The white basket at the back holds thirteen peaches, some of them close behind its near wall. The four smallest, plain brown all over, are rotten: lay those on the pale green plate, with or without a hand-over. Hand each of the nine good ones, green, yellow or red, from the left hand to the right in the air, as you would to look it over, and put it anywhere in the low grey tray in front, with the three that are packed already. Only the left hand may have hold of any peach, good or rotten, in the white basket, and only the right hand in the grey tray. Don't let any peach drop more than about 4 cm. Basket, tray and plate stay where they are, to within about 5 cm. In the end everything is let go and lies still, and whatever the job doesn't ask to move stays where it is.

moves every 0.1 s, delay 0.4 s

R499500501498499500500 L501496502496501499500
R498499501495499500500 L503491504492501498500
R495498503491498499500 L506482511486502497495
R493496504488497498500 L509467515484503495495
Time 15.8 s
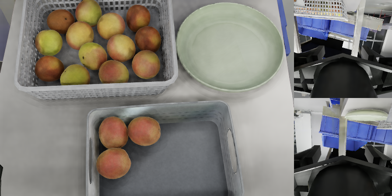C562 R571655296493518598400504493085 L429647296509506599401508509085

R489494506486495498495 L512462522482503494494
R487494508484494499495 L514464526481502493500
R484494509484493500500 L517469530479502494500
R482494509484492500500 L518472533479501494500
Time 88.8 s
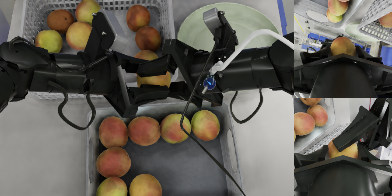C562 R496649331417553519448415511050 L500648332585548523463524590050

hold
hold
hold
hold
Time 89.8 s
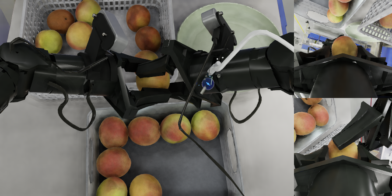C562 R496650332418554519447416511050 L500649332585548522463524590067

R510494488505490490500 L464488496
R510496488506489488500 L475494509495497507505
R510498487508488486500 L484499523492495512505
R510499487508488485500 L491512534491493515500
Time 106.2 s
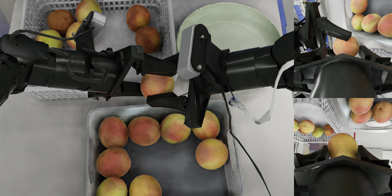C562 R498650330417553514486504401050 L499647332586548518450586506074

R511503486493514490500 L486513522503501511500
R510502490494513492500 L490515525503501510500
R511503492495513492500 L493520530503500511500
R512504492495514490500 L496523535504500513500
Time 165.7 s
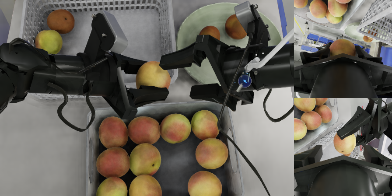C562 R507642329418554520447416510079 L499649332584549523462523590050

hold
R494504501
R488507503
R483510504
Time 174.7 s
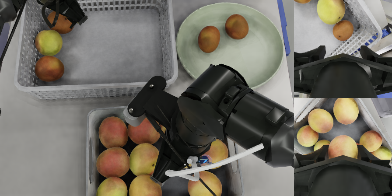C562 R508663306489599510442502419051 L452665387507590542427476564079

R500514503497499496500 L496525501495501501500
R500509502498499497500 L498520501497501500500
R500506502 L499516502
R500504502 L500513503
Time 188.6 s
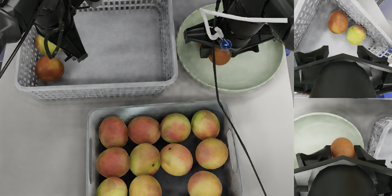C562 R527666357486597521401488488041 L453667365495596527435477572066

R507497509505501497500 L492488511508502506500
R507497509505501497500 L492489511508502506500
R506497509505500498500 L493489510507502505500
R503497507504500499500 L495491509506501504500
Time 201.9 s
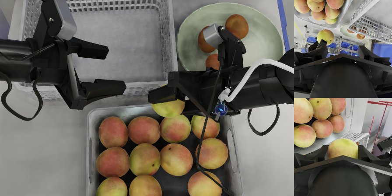C562 R502652321426565516433426491051 L481641333581553524462518591071

R503507492505497492500 L474520519500499511500
R503507492506497492500 L474521519500499512500
R504508491507497490500 L470522522500500515500
R504509491508496490500 L469522524501500516500
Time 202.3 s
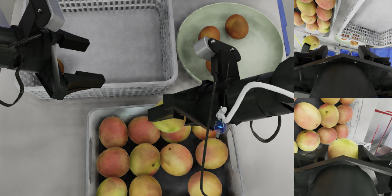C562 R502653316431571514428434479051 L472644338574563523462511592070

R504510488510494487500 L465525525501500519500
R504511488512493486500 L465527524501501521500
R504509494510497489500 L473522518501500517500
R504508495510497490500 L476522516501501517500
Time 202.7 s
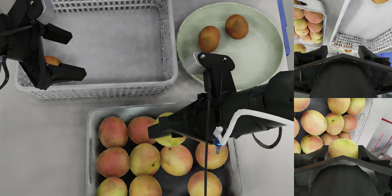C562 R503655311437576513424443469051 L463648344566572523462505592070

R503508496510496490500 L478521516501501518500
R503507497511496490500 L479520516502501518500
R502507498511496490500 L483520514502502517500
R502506500511497491500 L486518512502502516500
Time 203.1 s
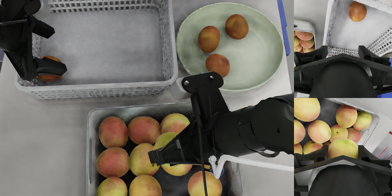C562 R504658304446583514422457455051 L454654350552582522464498593070

R501505502510498493500 L488515511502502514500
R501505503509498494500 L489513510502501513500
R500504505508499495500 L490511509502501512500
R500504505508498495500 L491511509503501512500
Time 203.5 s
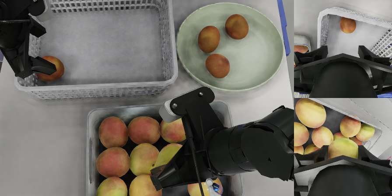C562 R505659299454587516422468446051 L449658353541589520467494594070

R500504504509498495500 L490512509503502512500
R500505503509497494500 L490512509503502512500
R500504505507499496500 L491509509503501510500
R500503508506500498500 L493506508503501507500
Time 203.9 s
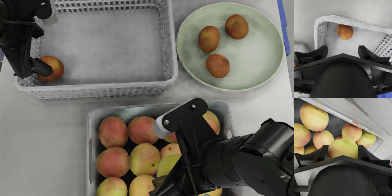C562 R505661296460589520423479440051 L446661354530594518470492595070

R500502510505501499500 L494503507503501506500
R499501510504501500500 L495503506503501505500
R499501510504501500500 L495504505503501505500
R499501510504501500500 L494504504503500505500
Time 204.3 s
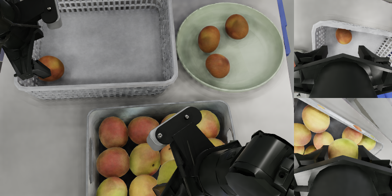C562 R506661294464590522424485437051 L445664355524596517472490596070

R498501509504501500500 L495503505503500504500
R498501507 L497503505502500502500
R498502504 L498502504
R498502502 L499501502
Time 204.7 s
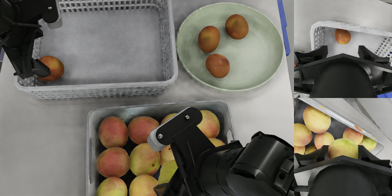C562 R506661295464590523424486437051 L445664355522596517473489596070

R499502501 L500501502
L500501501
hold
hold
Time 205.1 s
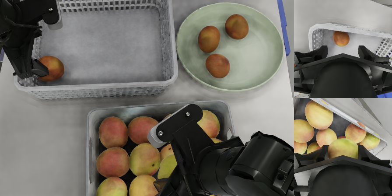C562 R506661297464590526423488437051 L444664356520596518474488596070

hold
R500507500 L501511500498500501495
R500514500 L502522501496501501495
R500518500 L503528502494501501491
R500517500 L502526502494501501493
R499514500 L502521501495501501500
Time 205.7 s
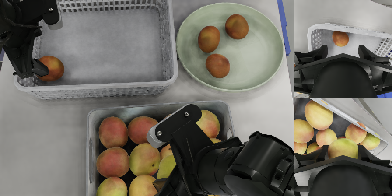C562 R506662297464590526423488437051 L444665356520596519474487596069

R499511500 L502514502497501501500
R499508500 L502508503498501500500
R500507500 L502505503
R500506500 L501503502
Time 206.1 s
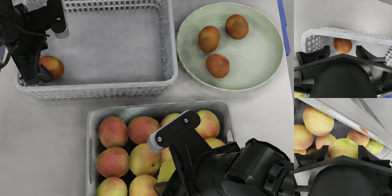C562 R506667297465590526423488437051 L444674356519598511474494596060

R500506499 L501503502499501500500
R500507499 L502504501
R500505499 L502503500
R500504500500500501514 L502501500500501500495
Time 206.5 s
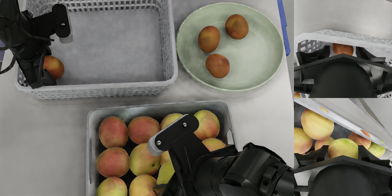C562 R506670297464590526423488437051 L445679357519598508475497597059

R500503500500500501511 L502500500500501500495
R500502500500500500505 L501499499500501500491
R502502499 L501498498500501500491
R502503498 L500498498499501500491
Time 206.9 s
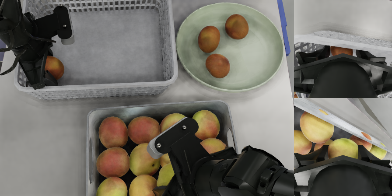C562 R506672297464590526423488437054 L445681357518598508475497597058

R502503499 L500498498499501500491
R502502499 L500498498500501500491
R502502499 L500498498500501500491
R502502499 L500498499499500500491
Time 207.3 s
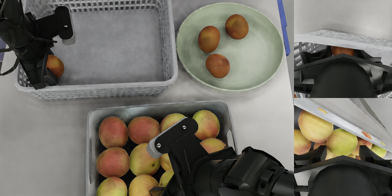C562 R505672297463589527424488437062 L445681358518598508475497597046

R502502499 L500498499499500500491
L500498499500500500495
L500498500500500500495
L500498500500500500495
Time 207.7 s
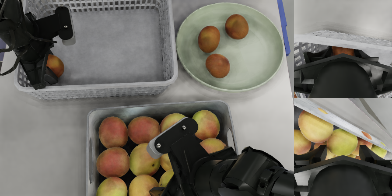C562 R505672297463589527424488437062 L445682358518598508475497597041

R502491500 L502490500501500500506
R502483501 L503482500503499499500
R502467507498502503500 L506465500507499498500
R501454513497503507500 L509451500511498498500
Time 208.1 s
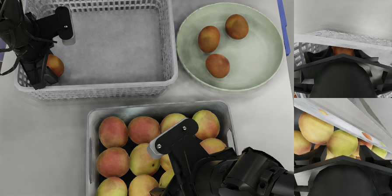C562 R505673297464589527424488437062 L445681358518598508476497597040

R500459515495505511500 L512447498512497495500
R500469515493506512500 L514450496511496493500
R499478513492507512500 L513457495509496492500
R498481513492507513517 L522466490505496489500
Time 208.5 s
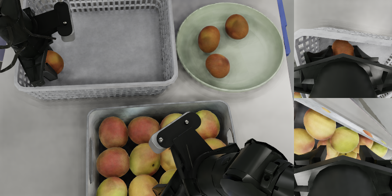C562 R507668298465590525422487438062 L446676358519598511476493597040

R497483514492507513517 L531473486502496486500
R496484514492507513508 L535478484501496485500
R495484513492507513500 L539485482499497484500
R495484513491507514500 L542489483498497484500
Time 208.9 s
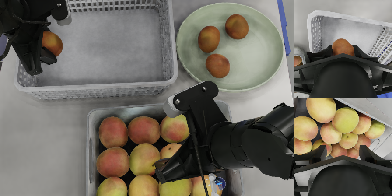C562 R507659304457587522420474447067 L449659356523594523473483595040

R495484512491507514500 L543491485498497484500
R495484512491507514500 L544492486498496483500
R494482512491507515500 L545493486497496481500
R494482510491507514500 L542494487497496482500
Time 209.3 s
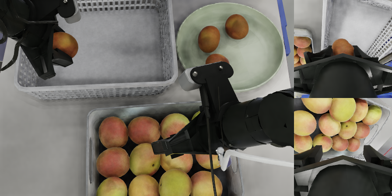C562 R508656309448583519419460457079 L460653350535591523469488594040

R494481511490508516500 L543494487497495480500
R493479512489508518500 L544494487497495478500
R493481508491506515500 L534494492498495482500
R492480508491506516500 L532493494498495481500
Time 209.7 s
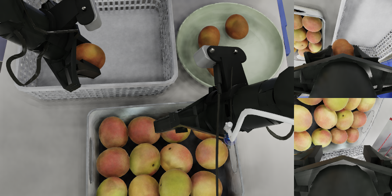C562 R508653315440578518421447470079 L473651343548586519467497595040

R492479508490506516500 L531493494498495480500
R492479508491506516500 L529493494498495480500
R492479506491505516500 L527493496498495481500
R492479504492504515500 L523493498499495483500
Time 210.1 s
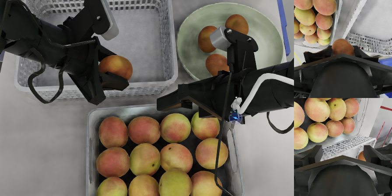C562 R508651320433572518426435484079 L484651337561577518465507593040

R492479503492503514500 L520493499499495485500
R491479501493503513500 L517494499498496486500
R491479499494502513500 L515494500498496488500
R491481496496500511500 L511494501498497491500
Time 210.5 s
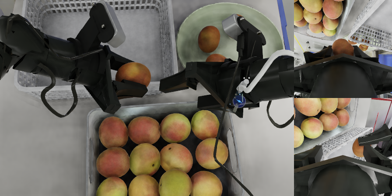C562 R509649326427566519432427496079 L492650333573566518464514592040

R491481496496500511500 L510495501498497491500
R491481496495500511500 L511495499498497490500
R492481497495501511500 L512495498498497489500
R492481497495500511500 L511494499498497490500
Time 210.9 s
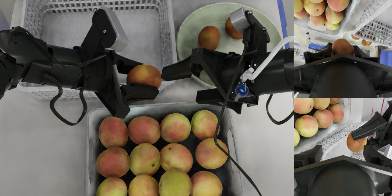C562 R509647329424562521438422504079 L496650332579558520464518591040

R491481495496499510500 L508494501498498492500
R491481494497498509500 L506495501498498494500
R490481492498497508500 L505496501498498495500
R491481492498497508500 L504496501498498495500
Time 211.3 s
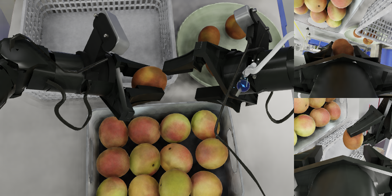C562 R509647330422559522441420508079 L498650332582553521463520591040

R491482492498497508500 L504496501498499495500
R491482492498497508500 L504496501498499496500
R492485493499498506500 L502498500
R495489495500498504500
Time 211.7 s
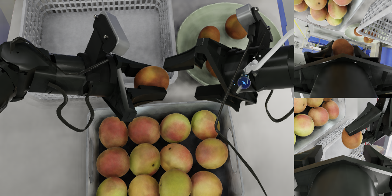C562 R509647331422558522442419510079 L499649332583551522463521591040

R497493496
R498495497 L501502499
R499496499 L501502499
R500498499 L500502499
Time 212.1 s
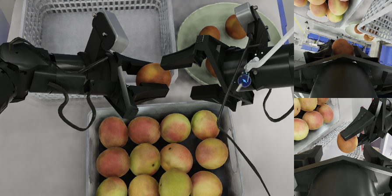C562 R507644330419555519447416511079 L500648332585548523462523590040

hold
hold
hold
hold
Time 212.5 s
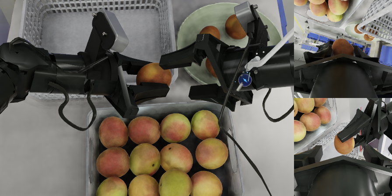C562 R506642329418553519448415511079 L500648332585548523462523590040

hold
hold
R494505502
R488508504
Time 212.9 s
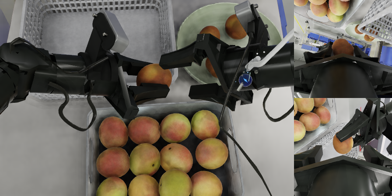C562 R506642329417553519448415510079 L500648332585548523463524590040

R484511506
R483514508
R485513509
R488511509
R491508508
R492507507500502499495
R493506507500502499495
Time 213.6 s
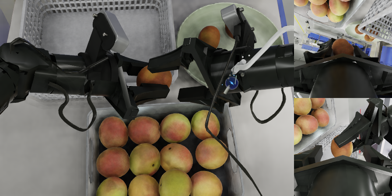C562 R502644329417553517448415510079 L500648332585548523463524590040

R492507506
R493507506
R494506506500502499495
R496505506500502499495
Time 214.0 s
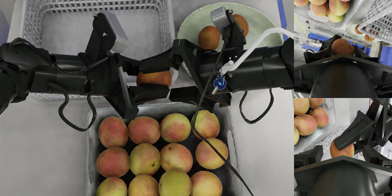C562 R498647330417553518448415510076 L500648332585548523463524590040

R498503505500501499491
R499503504500501500491
R499502504500501500491
R499503503500501499491
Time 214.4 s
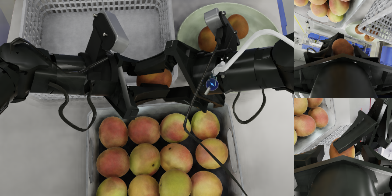C562 R497648330417553518448415510072 L500648332585548523463524590040

R500503503500501499491
R500503503500501499491
R500502502500501499491
R500501501500501499491
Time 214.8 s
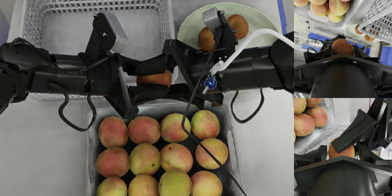C562 R496648331417553518448415510058 L500648332585548523463524590040

R500500500500500500491
R500500500500500500491
R500500500500500500491
R501500500500500500491
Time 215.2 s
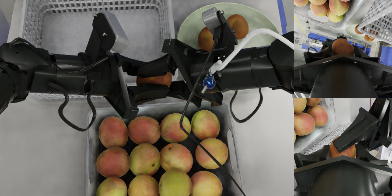C562 R496649331418553519448415511045 L500648332585548523463524590040

R500500500500500500491
R500500500500500500495
R500500500500500500495 L500499500500500500525
R500500500500500500495 L500499500500500500525
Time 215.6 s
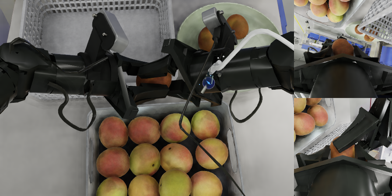C562 R496649331418554519448416511041 L500648332585548523463524590040

R508494500502499499506 L498498499500500500514
R516488500503498497500 L495497499
R524485506507495493500 L490495498
R528483511511492490500 L486492496
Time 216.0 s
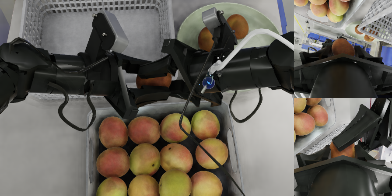C562 R496649331418554519448416511040 L500648332585548523463524590057

R532491516513490488500 L480490495
R535502519513489487500 L477490493
R526507515509491491500 L482493494
R526512516509492491500 L481495495499499501500
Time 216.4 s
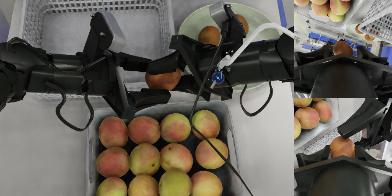C562 R501647334420557519443418506041 L499647332585547522463524590065

R528513518510492490500 L478495496498498501500
R525510516509493491500 L481496496498498501500
R527512518510492490500 L479497498497495500500
R529513520511491489500 L476499498495493499500
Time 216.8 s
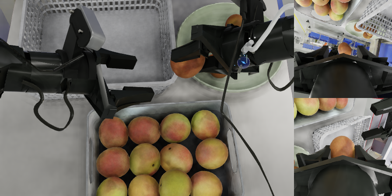C562 R510647340425564519434426489041 L493643330585547523463523590065

R525511516510493491500 L481501498495494499500
R526511517511492490500 L480502500495493499500
R528512518512491489500 L478503501495492499500
R530512521514489487500 L476503501494490499500
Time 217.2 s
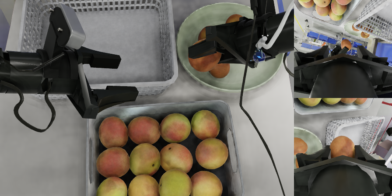C562 R518651346431570519428435476041 L486641329585547525461524589065

R531513520515489486500 L475503502494489498500
R529511519515489485500 L475504502493489498500
R528510518515489485500 L475504502493490498500
R527508519516490485500 L469504502491486497500
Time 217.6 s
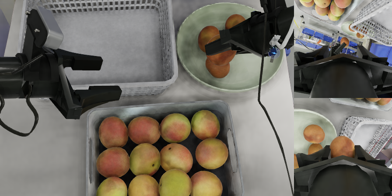C562 R527656352437575521424447462041 L479640328584546530455528585065

R526507519516491486500 L464504502490484497500
R521503517514493489500 L468505502491486497500
R518502515513494490500 L471506502491487497500
R516500513512495491500 L475506502492488498500
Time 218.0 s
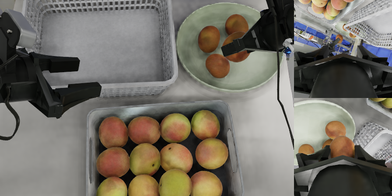C562 R534661356444580523424462447041 L472640329581546536447532578065

R515500512511496491500 L478506501492489498500
R514500511510497492500 L480507501493490498500
R513500509508498493500 L483507501494492498500
R512500508507499494500 L486507502494493498500
